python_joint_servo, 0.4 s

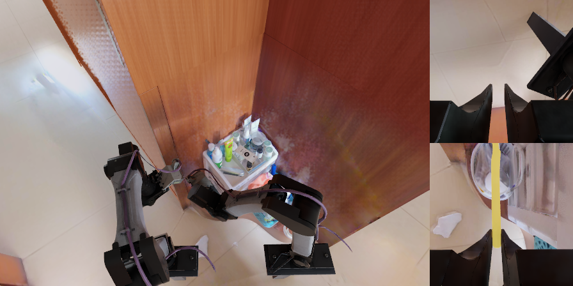R joints 65 104 48 -1 28 17, 221 73 232, 63 23 -74, 56 -80 22, 10. L joints 18 66 59 -82 15 80, 159 271 382, 10 -23 -97, -89 -46 1, 13. Camera -146 43 1160, 57 1 -82, -1 -100 -2
right.servo_j([1.129, 1.824, 0.844, -0.021, 0.491, 0.293])
right.gripper.move(0.010)
left.servo_j([0.309, 1.154, 1.035, -1.426, 0.255, 1.403])
left.gripper.move(0.013)

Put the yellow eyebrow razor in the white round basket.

right.servo_j([1.093, 2.081, 0.878, 0.196, 0.489, 0.279])
right.gripper.move(0.000)
left.gripper.move(0.012)
